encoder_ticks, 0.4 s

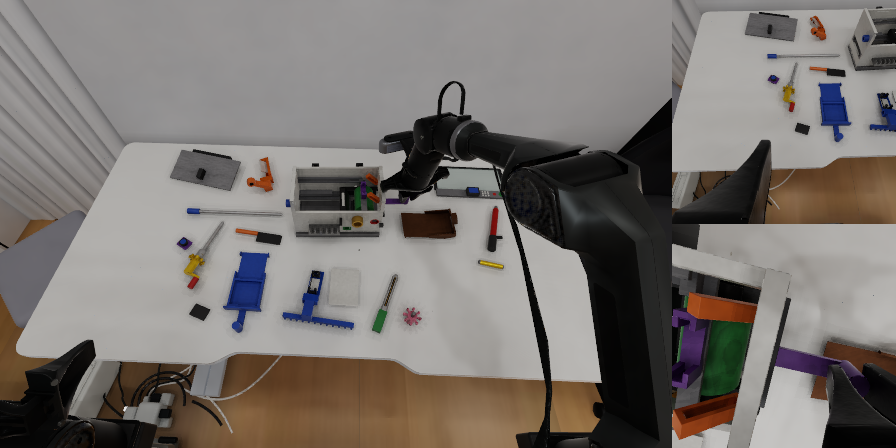R joints 18 141 -107 -1 48 -1, 488 -148 92, 16 4 -99, 30 -95 1, 16. L joints -2 -2 -28 1 73 -3, 84 305 340, 76 0 -65, -2 -100 -2, 100. Camera 22 -2 684, 54 2 -84, 3 -100 0
2258,3656,830,2036,2597,2033,16,2025,2021,1724,2062,2876,2010,100

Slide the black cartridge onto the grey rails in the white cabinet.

2273,3663,813,2039,2603,2045,0,2025,2021,1724,2062,2876,2010,100
